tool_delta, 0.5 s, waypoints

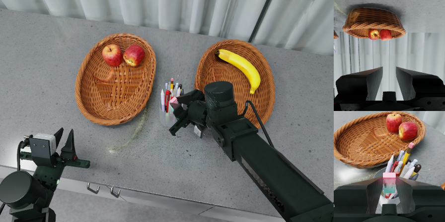R 27 640 330, -59 58 57, 68 -2 73, 20. L -254 615 227, 14 19 97, -99 1 14, 25. Camera 775, 1 90 43, 100 -1 0

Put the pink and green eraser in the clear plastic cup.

R481498513501500501480 L501500500501500500501
